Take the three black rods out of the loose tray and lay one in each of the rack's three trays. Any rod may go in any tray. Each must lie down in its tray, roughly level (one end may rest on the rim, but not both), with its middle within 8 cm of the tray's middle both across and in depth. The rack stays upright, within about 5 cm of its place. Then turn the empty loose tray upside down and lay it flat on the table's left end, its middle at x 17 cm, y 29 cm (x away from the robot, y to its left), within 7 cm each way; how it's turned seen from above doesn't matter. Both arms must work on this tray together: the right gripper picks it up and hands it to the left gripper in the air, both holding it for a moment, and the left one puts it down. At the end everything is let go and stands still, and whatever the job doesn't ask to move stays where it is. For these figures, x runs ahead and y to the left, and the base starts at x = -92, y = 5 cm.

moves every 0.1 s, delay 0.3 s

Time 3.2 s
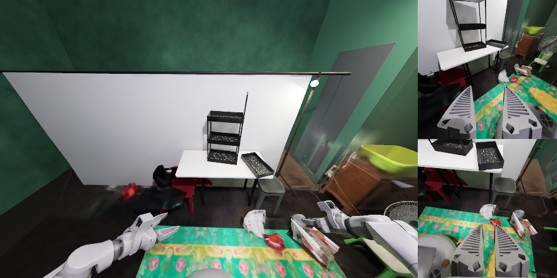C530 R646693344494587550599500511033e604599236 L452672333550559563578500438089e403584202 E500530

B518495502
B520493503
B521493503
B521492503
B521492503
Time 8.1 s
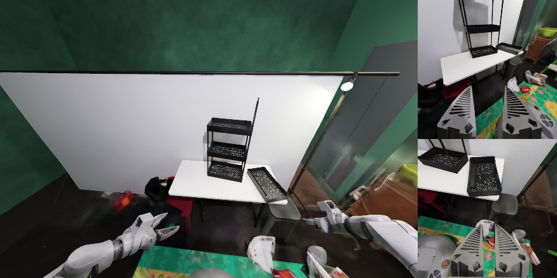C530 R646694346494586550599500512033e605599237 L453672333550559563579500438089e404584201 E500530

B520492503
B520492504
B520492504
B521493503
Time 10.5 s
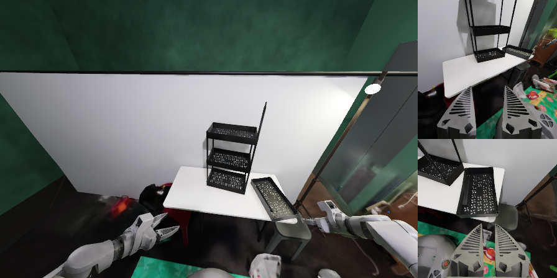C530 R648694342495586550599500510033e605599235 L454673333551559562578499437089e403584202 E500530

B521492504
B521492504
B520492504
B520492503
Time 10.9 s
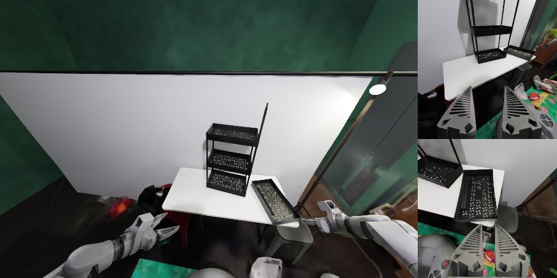C529 R647694344494586550599500511033e604599236 L453672334551559562578499437089e403584203 E500530

B520492503
B520492503
B521492503
B521492503
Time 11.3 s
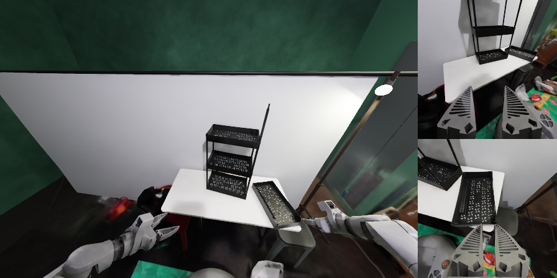C529 R644694348494586550599500510033e601600240 L450673338551559562578499437089e400585207 E500530

B521492503
B521492503
B520492503
B520492503
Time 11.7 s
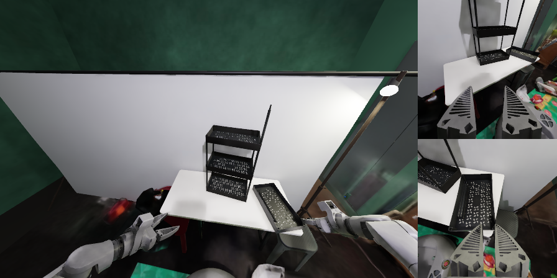C529 R643693341494586550599500511033e601598233 L449671330551559563578499437089e400583199 E500530

B520492503
B520492503
B521492503
B521492503
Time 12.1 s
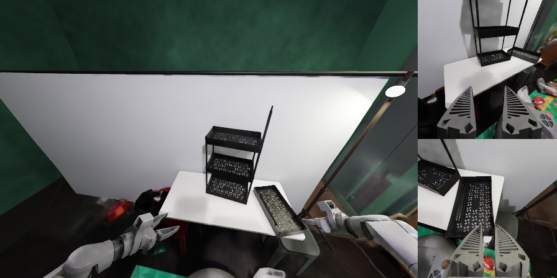C530 R646696341494586550599500511033e604601233 L452674330551559563578499438089e403586198 E500530

B521492503
B521492504
B520492504
B520492503
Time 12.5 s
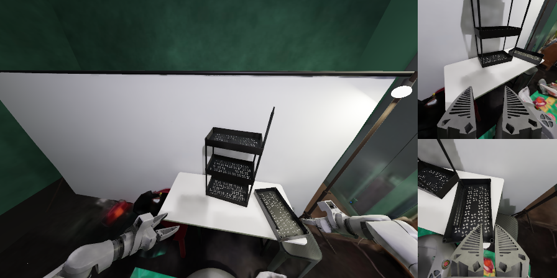C529 R645692344494586550599500511033e603598236 L452671334551559562578499437089e402583202 E500530

B520492503
B520492503
B521493503
B521493503
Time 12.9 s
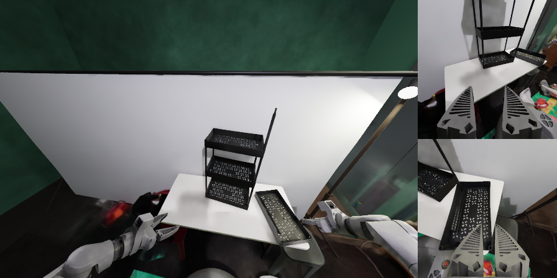C529 R642691341494586550599500511033e599596233 L448669331551559563578499437089e398581199 E500530

B521492503
B521492503
B520492503
B520492504
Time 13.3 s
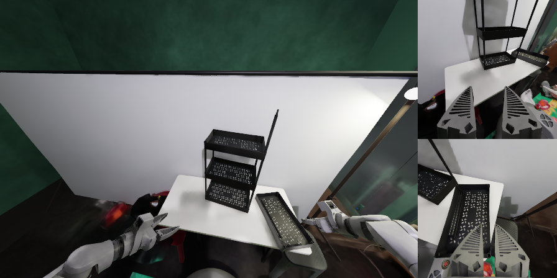C530 R648694343495586550599500510034e605599235 L454673334551559562578499437089e404584202 E500530

B520492504
B520492503
B521492503
B516493502
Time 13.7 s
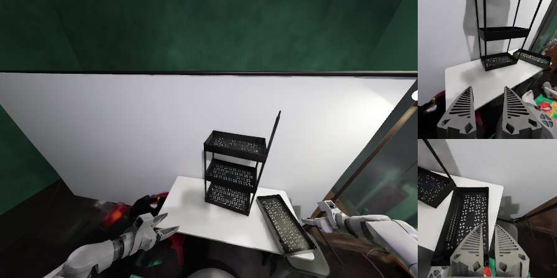C531 R646696342494586550599500512034e605601234 L452675330550559563578499438089e404586198 E500530

B511495502
B507496501
hold
hold
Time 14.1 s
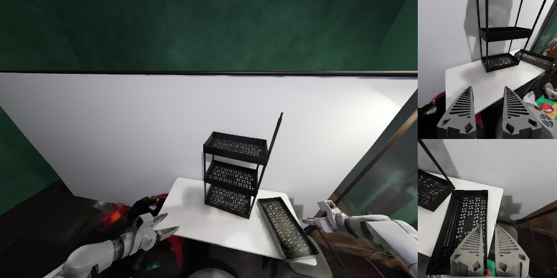C529 R647692343494586550599500510034e604598234 L453671332551559562578499437089e403583201 E500530

hold
hold
hold
R499505502
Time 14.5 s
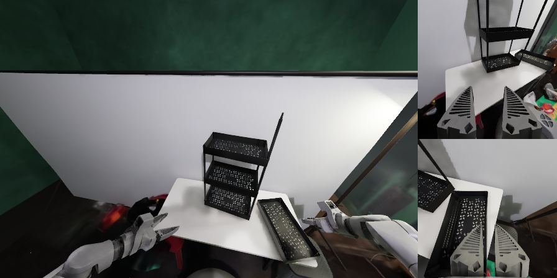C529 R647692342494586550599500510034e604598234 L453671332551559562578500437089e403583201 E500530

R498511504
R495524509
R495534514
R496536520
R498535524
R499526522
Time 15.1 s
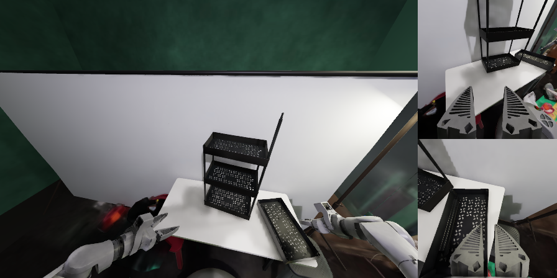C529 R645700344494587550599501511034e602599239 L453671332551559562578500437089e403583201 E500530

R500518519
R500512513
R500508510
R500504505
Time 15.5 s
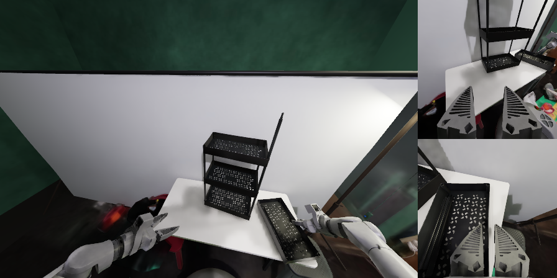C529 R644713351494587550599501511034e597601251 L453671332551559562578500437089e403583201 E500530

R500501503
hold
hold
hold
